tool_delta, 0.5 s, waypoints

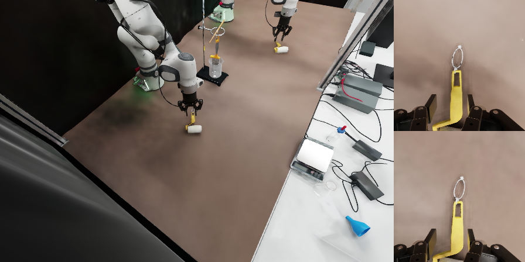R -80 816 654, -1 99 -13, 100 2 6, 48. L 601 819 1372, -2 99 -10, 100 2 -1, 48. Camera 868, -5 84 54, 100 6 0

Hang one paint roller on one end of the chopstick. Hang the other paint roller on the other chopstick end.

R507508527498501502501 L499507527499498500501
